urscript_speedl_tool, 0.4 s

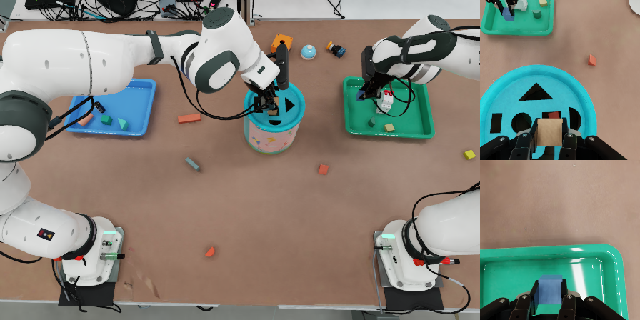R 453 943 632, -21 98 3, 12 0 99, 29. L 90 771 487, 41 91 -3, -6 -1 -100, 30. Camera 1024, -2 93 36, 100 2 0

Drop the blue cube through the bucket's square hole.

speedl(in_tool([-0.001, 0.000, -0.001, 0.00, 0.00, 0.00]), a=5) # right
rq_move(255) # right
speedl(in_tool([-0.004, 0.000, 0.007, 0.00, 0.00, 0.00]), a=5) # left
rq_move(254) # left
